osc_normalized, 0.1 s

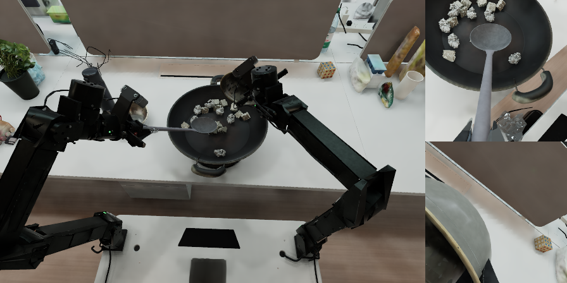R 432 -143 305, 93 1 -38, 24 -78 57, 5. L 207 162 331, 47 -55 -69, -66 -74 14, 15. Camera -178 -34 855, 56 4 -83, 4 -100 -2

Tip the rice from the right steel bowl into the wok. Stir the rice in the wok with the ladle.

[0.000, 0.000, 0.000, 0.000, 0.000, 0.000, 1.00, 0.003, 0.004, 0.009, 0.071, -0.010, -0.031, 1.00]
